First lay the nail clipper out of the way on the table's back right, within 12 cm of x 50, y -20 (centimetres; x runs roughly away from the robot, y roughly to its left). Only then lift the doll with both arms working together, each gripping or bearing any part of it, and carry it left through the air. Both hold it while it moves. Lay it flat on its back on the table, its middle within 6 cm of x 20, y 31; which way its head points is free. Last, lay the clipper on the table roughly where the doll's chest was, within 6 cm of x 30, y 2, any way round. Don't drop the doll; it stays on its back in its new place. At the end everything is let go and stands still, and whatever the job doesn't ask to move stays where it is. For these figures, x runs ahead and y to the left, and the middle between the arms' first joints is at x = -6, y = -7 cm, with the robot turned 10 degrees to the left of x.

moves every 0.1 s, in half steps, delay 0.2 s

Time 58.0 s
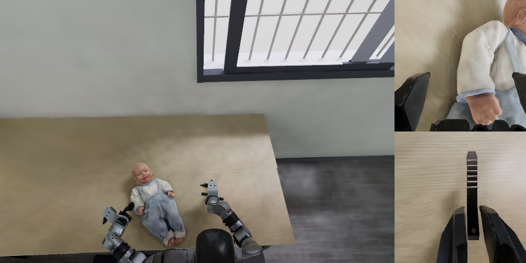C555 R514798362504573569600499496014e545764300 L409786335499570571556441558077e437754273

R472516490
R476520491
R479526491
R479530491
R481520492
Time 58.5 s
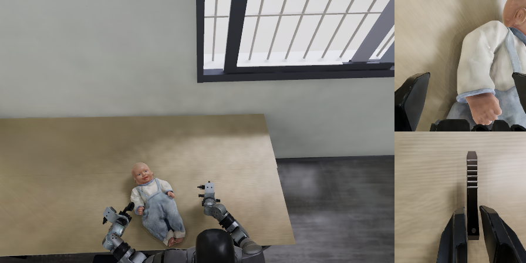C555 R512803362505572569600498494014e542764299 L409786335499570571556441558078e437754273

R482512493
R482506493500494500522
R481504492500494500522
R481500492500494500516
R481498492
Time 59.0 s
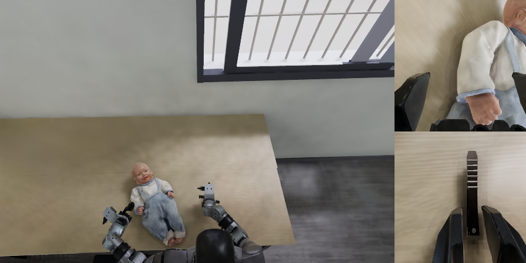C555 R512806362506572569600498494032e541765299 L409786335499570571556441558078e437754273

R481498492
R481498492
R487500494
R490490490500498500530
R495480483500498500530
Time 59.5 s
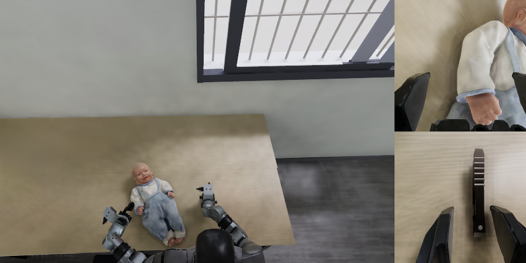C555 R510805361504572569600498496034e541765299 L409786335499570571556441558078e437754273

R497476482500500500517
R498474483
R500474482
R500472482
R502472481
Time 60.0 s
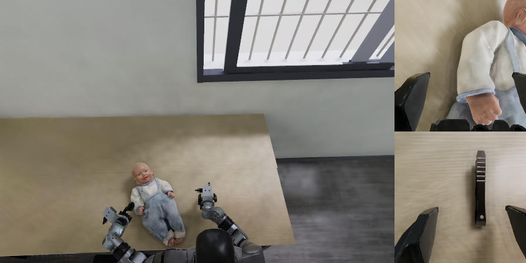C555 R509800358504571570600498497063e541766297 L409786335499570571556441558078e437754273

R503482487
R503482487
R504480483
R504484485
R501492493
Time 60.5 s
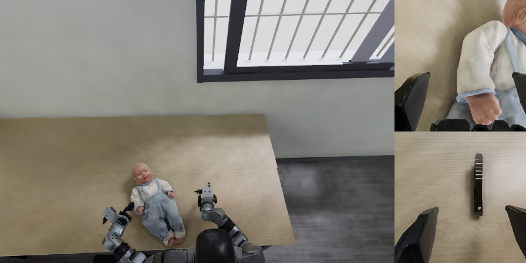C555 R509795355504571570600498497063e542767296 L409786335499570571556441558078e437754273

hold
hold
hold
hold
hold
hold
